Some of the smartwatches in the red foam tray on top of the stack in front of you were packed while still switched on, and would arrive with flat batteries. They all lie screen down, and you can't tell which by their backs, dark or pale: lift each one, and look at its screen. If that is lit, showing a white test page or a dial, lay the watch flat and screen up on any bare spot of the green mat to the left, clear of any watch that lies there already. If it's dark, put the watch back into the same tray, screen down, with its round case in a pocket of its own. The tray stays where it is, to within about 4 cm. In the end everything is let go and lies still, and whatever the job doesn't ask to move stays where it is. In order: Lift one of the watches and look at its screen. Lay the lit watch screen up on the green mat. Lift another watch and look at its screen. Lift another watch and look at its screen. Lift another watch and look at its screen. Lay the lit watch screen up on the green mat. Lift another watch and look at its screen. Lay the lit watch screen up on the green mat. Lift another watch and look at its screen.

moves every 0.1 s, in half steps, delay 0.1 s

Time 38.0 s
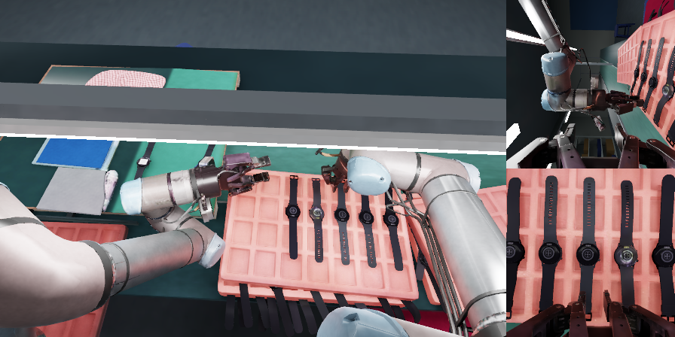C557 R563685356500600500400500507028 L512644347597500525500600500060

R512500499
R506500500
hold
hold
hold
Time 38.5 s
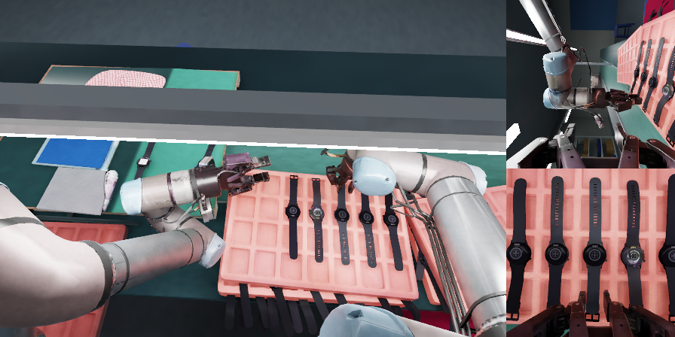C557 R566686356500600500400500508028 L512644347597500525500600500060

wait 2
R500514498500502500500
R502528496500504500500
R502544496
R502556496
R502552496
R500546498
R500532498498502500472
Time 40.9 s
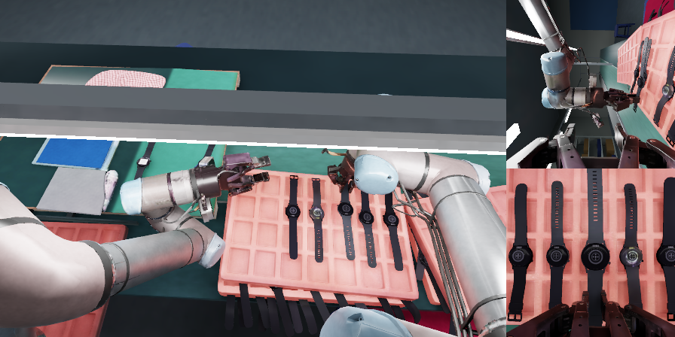C557 R566682355499600499400499510019 L512644347597500525500600500060

R427382513495488566490
R407404516494486582490
R395420521492484594490
R389430523493484600490
R387432525493484604490
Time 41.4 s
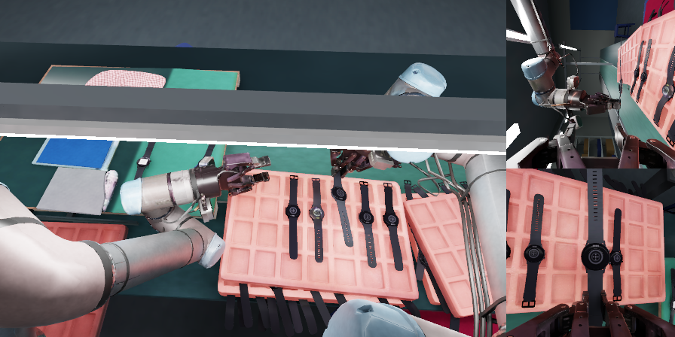C557 R554665357466594495406466504019 L512644347597500525500600500060

R387434525493484606490
R387434527493484606490
R389432527493484606490
R389432527493486606490
R391432529491486607490
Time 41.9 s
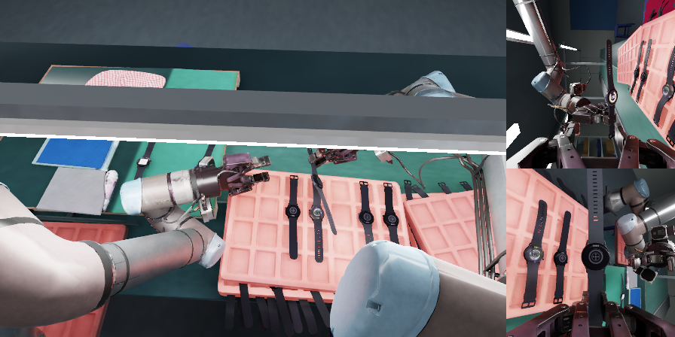C557 R537655360423561485438422498019 L512644347597500525500600500060

R391434529491486605490
R401440527492488594490
R413448526492490584490
R437462521495494562490
R459474516496496542490
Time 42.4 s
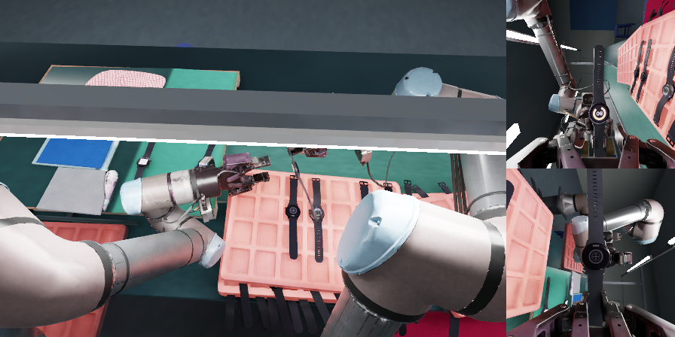C557 R521646363404514476485401499019 L512644347597500525500600500060

R476486509497498524490
R486492507499498512490
R492496502
R496498502
hold
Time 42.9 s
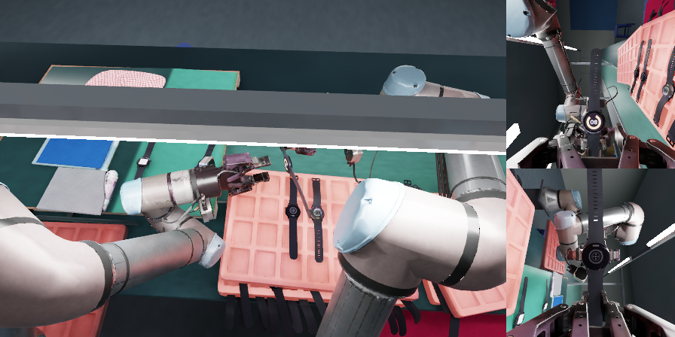C557 R517643365403501475499400500019 L512644347597500525500600500060

hold
hold
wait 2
L518500505
L539498510
L565498519
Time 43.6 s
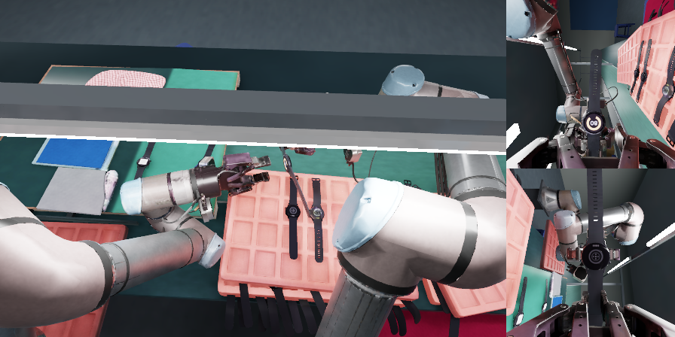C557 R517644365403500475500400500019 L512643347597500526500600500060

L589500524
L585502522
L575502519
L551502512500500502460
L530502507500500502460
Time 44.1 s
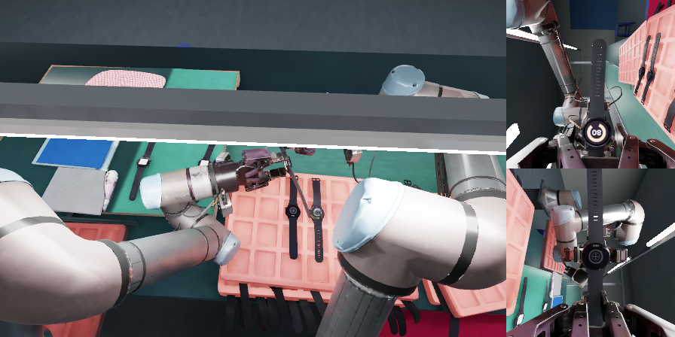C557 R517644365403500475499400500019 L523643350597500526500600500060

L516504503500500502460
L508504502
L504504502500500500460
L502502502500500500460
L502502502500500500460
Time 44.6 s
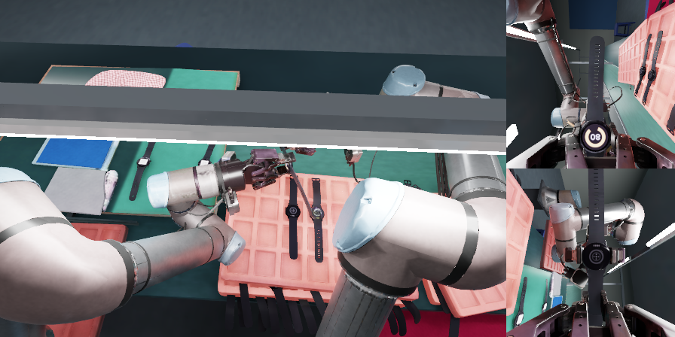C557 R517643365403500475500400500019 L526643350597500526500600500043

L500500500500500500460
R500502500500500500514
R500502500500500500510
R516502503500500500510 L496502502
R530504507500500498510 L494504502500500502490
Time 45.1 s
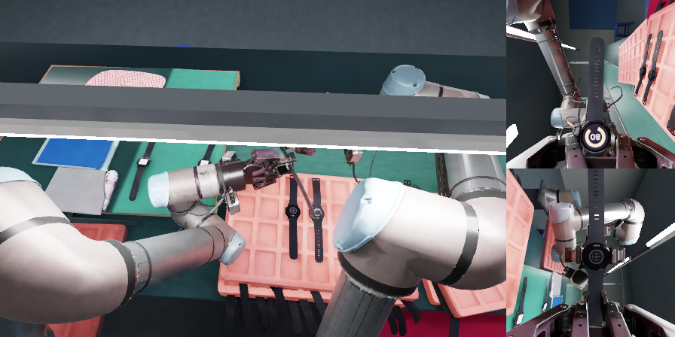C557 R517643365403500475500400500022 L526643351597500525500600500043

R562514507501504484500 L471518519499504516490
R588528506503506470500 L446532535497506530490
R610546497505510446500 L403556561495510554490
R622560488507512426500 L368572580493512572490
R629572482508516410500 L340588596492516586490
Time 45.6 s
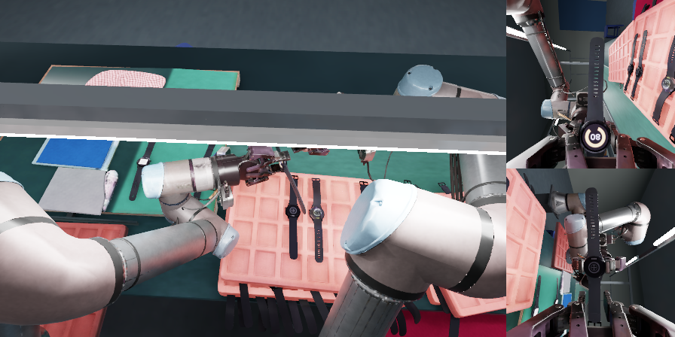C557 R527646365403511476488401499028 L521647355596512524487599499043

R635578480507518402500 L323596602490518595490
R637582478509520395500 L311602607491518599490
R639582477509520395500 L301606609489520603490
R641582477511520393500 L289610614489522609490
R643582477511520393500 L279614618489522615490
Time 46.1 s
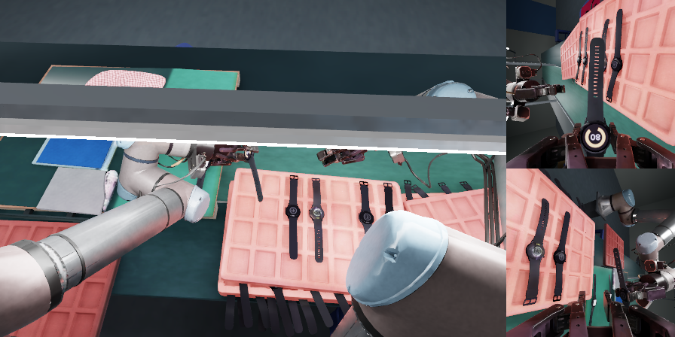C557 R546658361420558484442419498028 L499661370583553517446584498043

R643580477511520393500 L271616619488524619490
R645578475511520393500 L267614619488524619490
R641580475511520393500 L271618615485524617490
R639584475511520395500 L281614612487522613490
R621590478510518409500 L312616597489520597490
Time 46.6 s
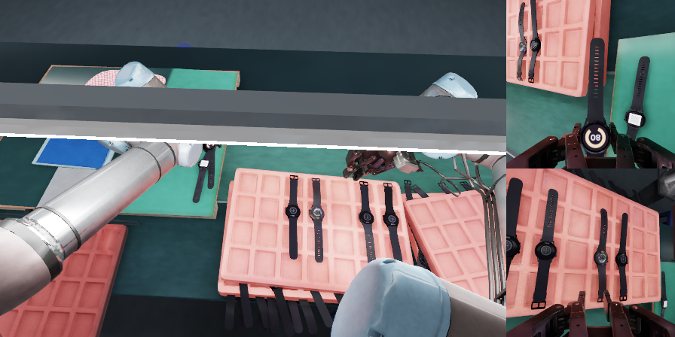C557 R568671357462592494408462501028 L468678389541591506409541502043

R603596483508514422500 L342618585490516583490
R572580489507510446500 L387600559493512558490
R546564492504506466500 L426580540496506538490
R524542497503504482500 L457552522497504520490
R512524497502502490500 L476532511498502510490
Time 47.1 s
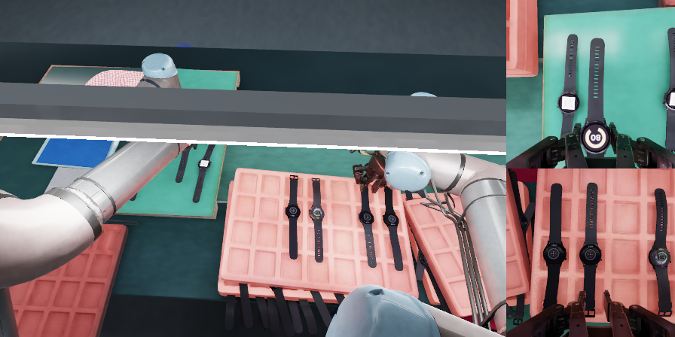C557 R582683354497600499400497507028 L447694400503600500400503509043

R504514500 L486518505
R502510500 L492510502
R500506500 L494504502
R500506502 L496502500
R498504502 L496502500
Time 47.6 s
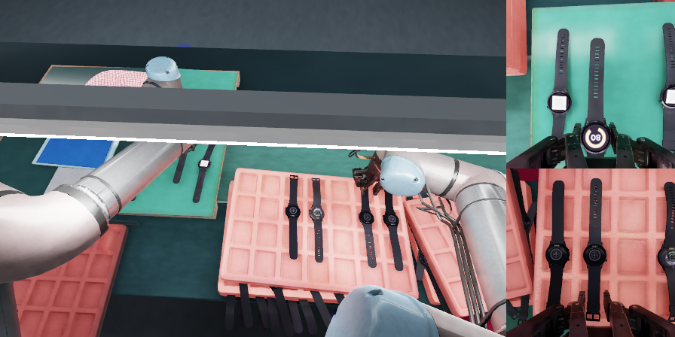C557 R583685354501600500400501508028 L445697401500600500400500510043

hold
hold
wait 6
R502512498 L502514500
R502526496 L502530500
R502542496 L502548502
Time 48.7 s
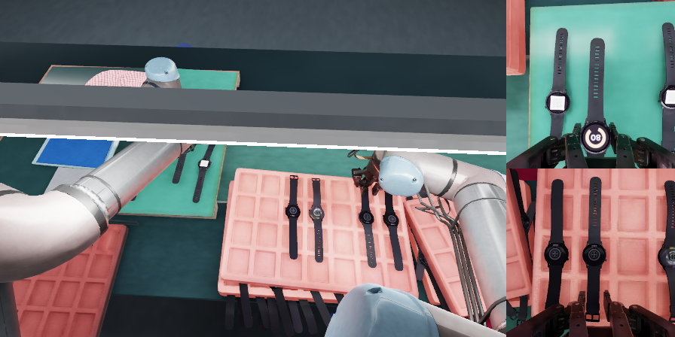C557 R583686354501600500400501508029 L445697401500600500400500510043

R502558494 L502562500
R502554496 L500558500
R500546496 L500550500
R500532498500502502471 L500532500500500500514
R500520498500502502471 L500518500500500500510
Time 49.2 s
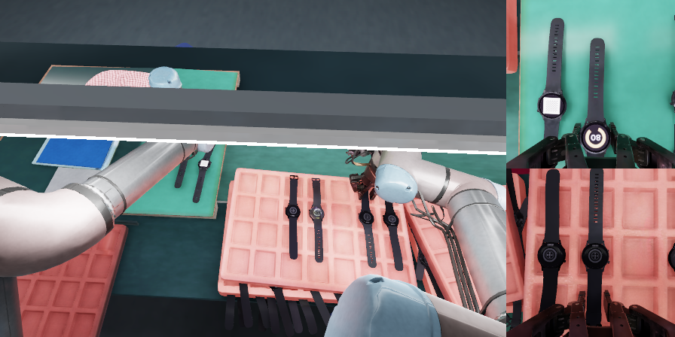C557 R583693354501600500400501508029 L445705401500600500400500510043

R500510498500502500471 L500510500500500500510
R500506498 L500504500500500500510
R500504498500500500481 L500502500500500500510
R500504498500500500481
R500502498500500500481
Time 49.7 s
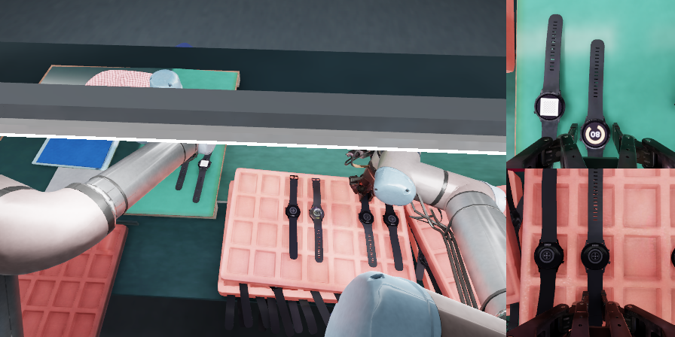C557 R583694354500600500400500508019 L445707401500600500400500510052

R500502498
R500484498 L500486500
R500468498 L500470500
R500418498 L508430494500498496500
R500372502 L518390489502498490500
R484348505499498512490 L548368464503494470500
R466338506499496522490 L575362442506490452500
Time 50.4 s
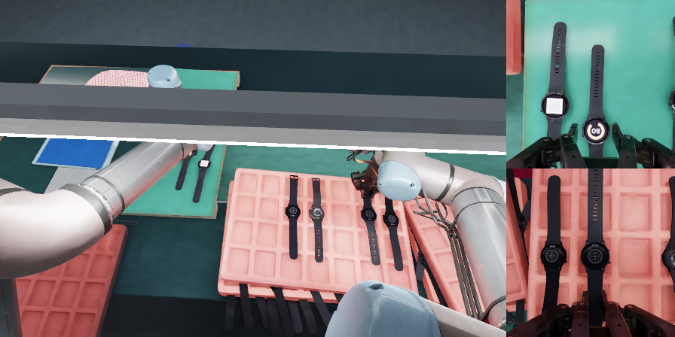C557 R583687354500600500400500508019 L446701400502600500400502509052

R430358511496492546490 L606366415507488430507
R401382515495488566490 L627372396508484414507
R377404520494486584490 L643376385509484403507
R361418523492484594490 L650378377509482397507
R353428525491484601490 L652378373509482395500
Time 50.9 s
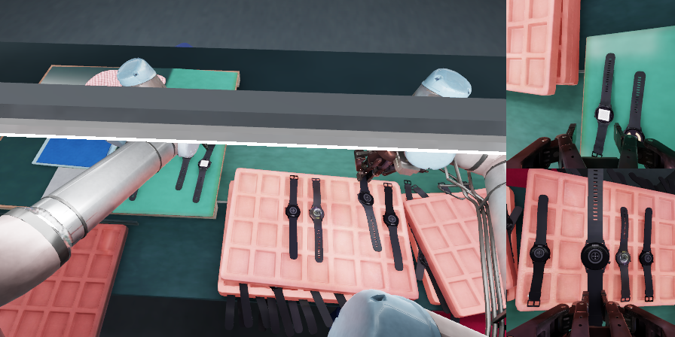C557 R572668355475597497403475504019 L462682388537593504407537503058

R349430527491484605490 L654378369509482395500
R347432527491484605490 L654376367509484395500
R347432529491484607490 L654376365509484393500
R349432529491486607490 L652376363509486393500
R349432531491486607490 L648378363509486395500
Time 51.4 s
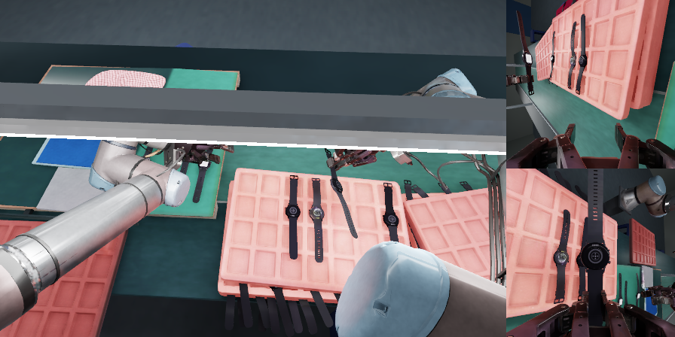C557 R549658359429570487430429499019 L485665371578560515439579498060

R385446525494490580490 L617404386506490416500
R387448525494490580490 L617406384506490416500
R385448525494490580490 L619404382506490414500
R389450523494490578490 L599420399505492428500
R393452521494490576490 L578434418503492440500
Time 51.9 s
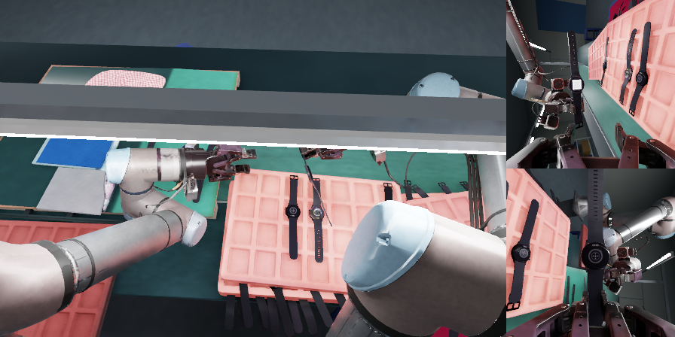C557 R529649362407529479470405499019 L504651356595521523478598499060

R421464518495492556490 L551454444502496460500
R445474513496496540490 L530472465501498476500
R466484510497498522490 L515484481499498486500
R482492505499500512490 L508492492500500494500
R490496502 L504496496
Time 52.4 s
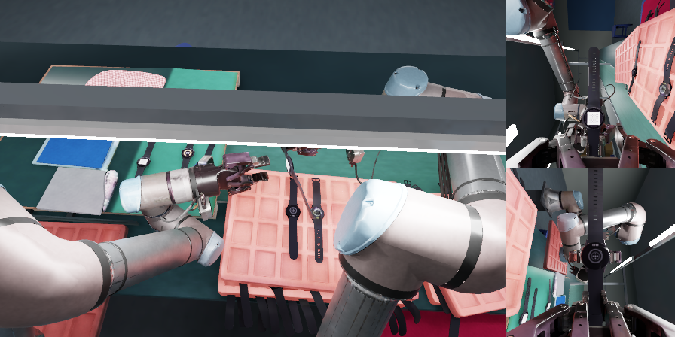C557 R518644364403502475498400501019 L511644347597501525499600500060

R496498502
hold
hold
hold
hold
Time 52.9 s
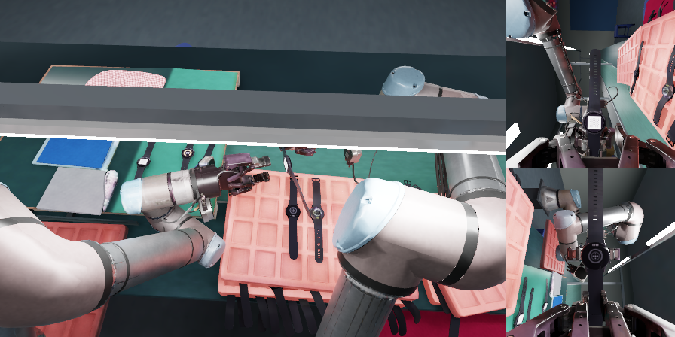C557 R517644365403500475500400501019 L512644347597500525500600500060

L518500505
L538500508
L565498515
L589500522
L585500520
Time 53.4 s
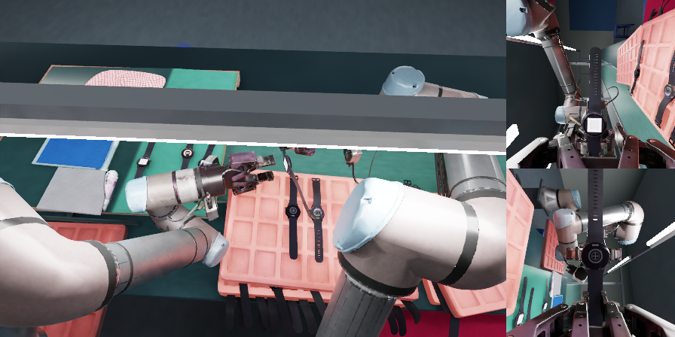C557 R517644365403500475500400501019 L516644348597500525500600500060

L575500519
L551502512500498500460
L530502507500498500460
L514502503500500500460
L506502502
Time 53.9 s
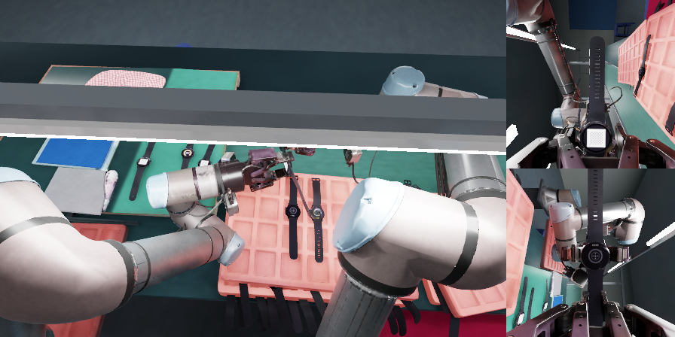C557 R517644365403500475500400501019 L525644350597501525499600500055

L502500500500500500460
L502500500500500498460
L500500500500500498460
L500500500500500498460
R500500498500500500514
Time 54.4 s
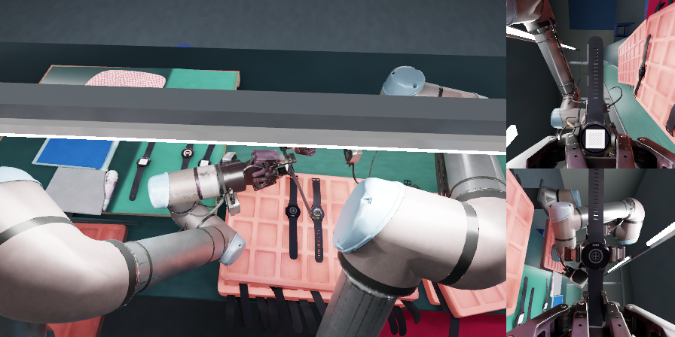C557 R517644365403500475500400501019 L526644350597500525500600500043

R500498498500500500510
R516500503500500498510 L498500502
R532500506502500498510 L496502504500500502490
R568512507503502484500 L471514521499502514490
R602524505505504470500 L446528537497504526490
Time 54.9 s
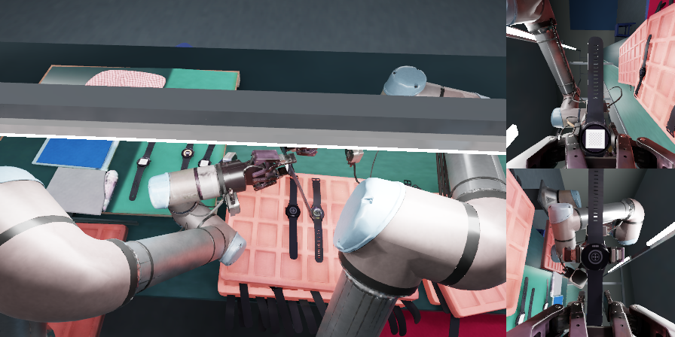C557 R519644365403501475499400501029 L526644350597500525500600500043

R632546496505508446500 L403546565496508546490
R651560485507512426500 L368560584495510562490
R663572478508516412500 L341574602495514574490
R671578476509518401500 L321580610494514582490
R677582474509520397500 L311584613492516584490
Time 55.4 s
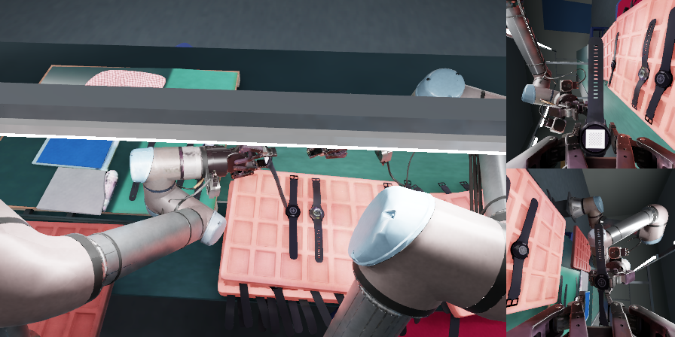C557 R537651363407529479471404498029 L512652361594525522474597498043

R679582474509520393500 L305586615492516586490
R683582473509520393500 L297588618490518591490
R683580473511520393500 L291590620490518593490
R685578473511520393500 L285592620491520597490
R685578473511520393500 L281592620491520597490
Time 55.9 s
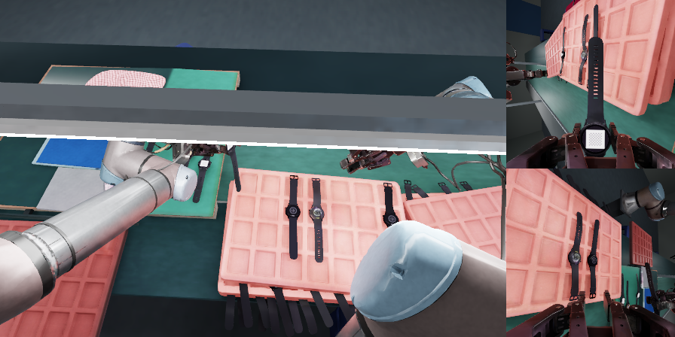C557 R564664359434574488425433498029 L486665379577563514437578498043

R683580471511520393500 L283592618489520597490
R681584472511520395500 L287590616488520595490
R657590475510518409500 L293590616490518593490
R633596478508514422500 L295590618490518591490
R593580486507510446500 L315598607492516582490
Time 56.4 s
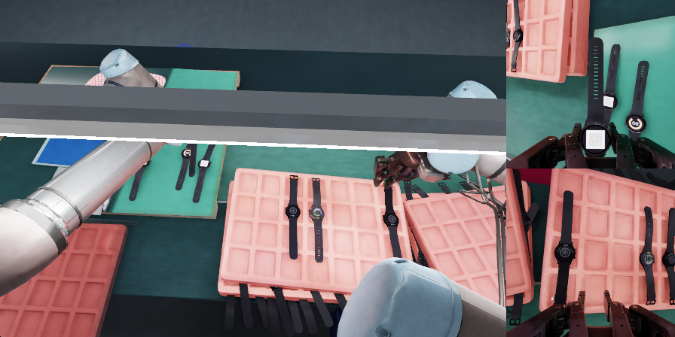C557 R590677354481598497402481504029 L455679398538592505407538503043

R560564491504506466500 L332606598491514574490
R532542495503504482500 L375596572495510556490
R516524497502502490500 L412584550496508540490
R506514500 L447560530497506524490
R502508500 L471538515499504512490
